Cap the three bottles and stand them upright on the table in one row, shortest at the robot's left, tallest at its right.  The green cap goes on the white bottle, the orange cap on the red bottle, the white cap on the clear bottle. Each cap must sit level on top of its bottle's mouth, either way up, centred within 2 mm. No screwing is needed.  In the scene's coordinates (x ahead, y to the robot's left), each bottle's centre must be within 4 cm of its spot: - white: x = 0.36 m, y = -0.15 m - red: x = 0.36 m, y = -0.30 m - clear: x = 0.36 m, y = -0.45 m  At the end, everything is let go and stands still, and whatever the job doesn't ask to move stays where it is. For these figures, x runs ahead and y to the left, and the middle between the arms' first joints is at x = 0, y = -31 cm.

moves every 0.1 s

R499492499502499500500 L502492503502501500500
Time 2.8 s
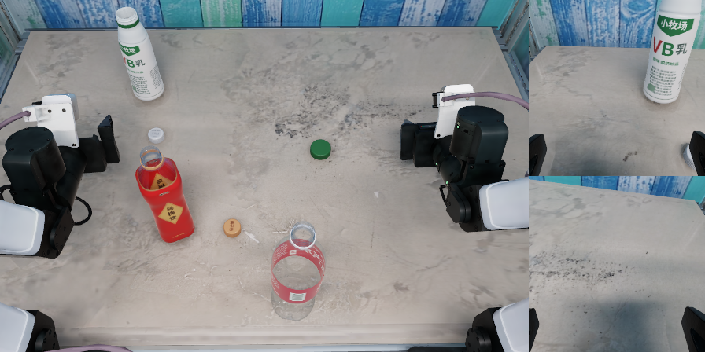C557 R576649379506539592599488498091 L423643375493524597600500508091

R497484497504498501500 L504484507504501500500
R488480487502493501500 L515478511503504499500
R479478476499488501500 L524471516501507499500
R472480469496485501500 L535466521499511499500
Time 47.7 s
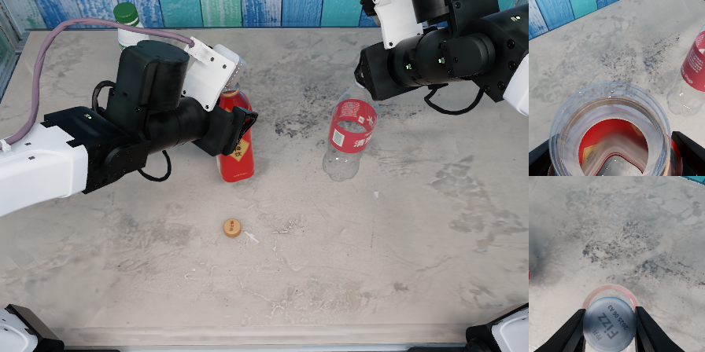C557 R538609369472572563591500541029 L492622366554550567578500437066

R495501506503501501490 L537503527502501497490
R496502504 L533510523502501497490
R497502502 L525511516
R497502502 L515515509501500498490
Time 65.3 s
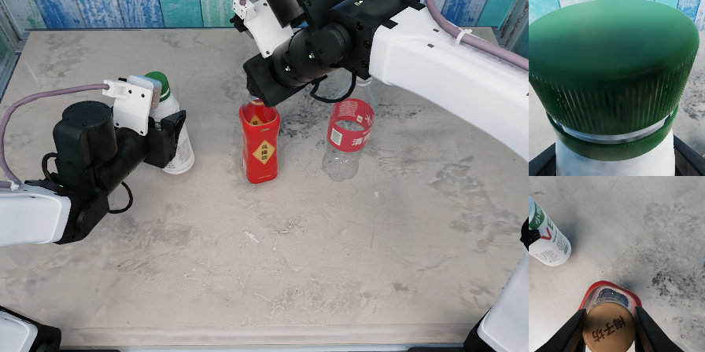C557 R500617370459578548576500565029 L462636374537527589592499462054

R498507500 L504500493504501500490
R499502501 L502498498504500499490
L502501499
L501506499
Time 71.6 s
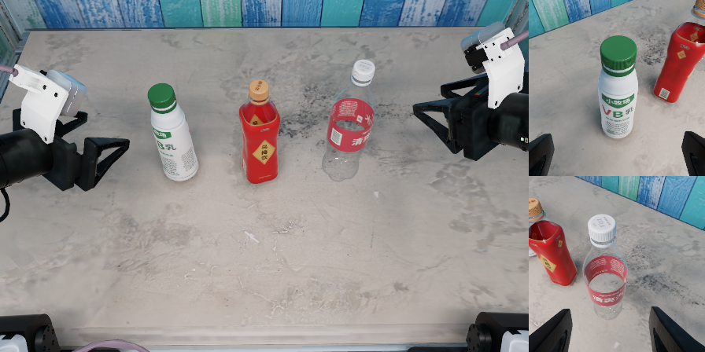C557 R555604350447546571580501560049 L446618349554547570580498440081

hold
hold
hold
hold
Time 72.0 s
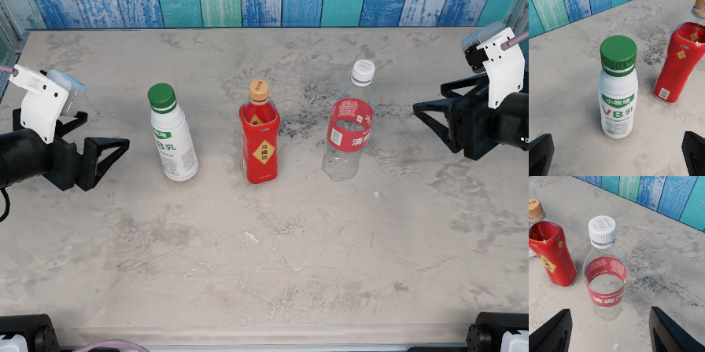C557 R555604350446546571580500560049 L446618349554547570580498440081

hold
hold
hold
hold
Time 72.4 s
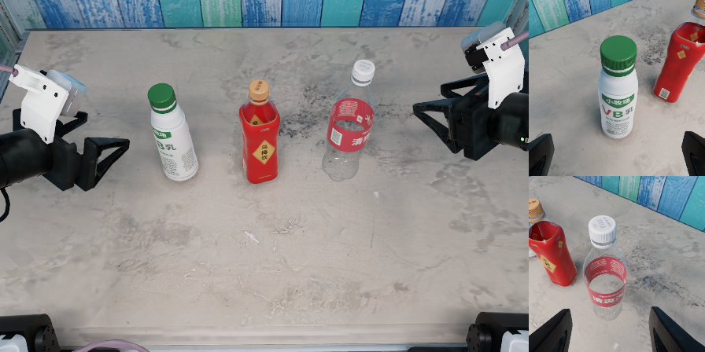C557 R555604350446546571580500560049 L446618349554547570580498440081

hold
hold
hold
hold
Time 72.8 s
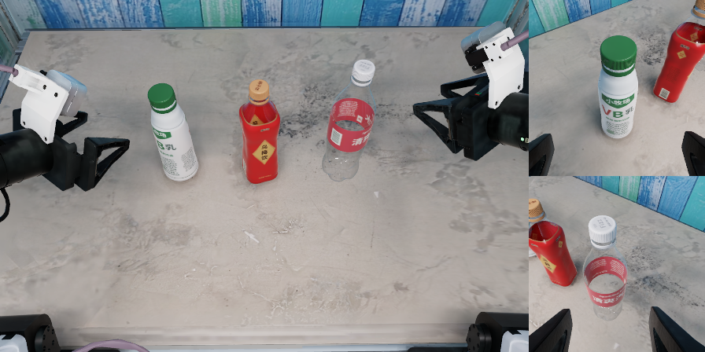C557 R555604350446546571580500560049 L446618349554547570580498440081

done
